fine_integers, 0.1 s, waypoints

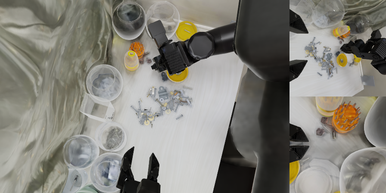R 227 -177 30, 16 -18 -97, -75 -66 0, 7. L 193 168 217, 13 -77 -63, -98 0 -20, 56. Camera 183 169 1049, 6 -20 -98, -96 -29 0
22730,-17703,3010,27609,-12398,3327,736,19270,16805,21692,16674,-18375,9935,5597

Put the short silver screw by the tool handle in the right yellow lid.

22575,-17718,6156,27553,-12445,3335,0,19331,16745,21629,16678,-18384,9917,5581
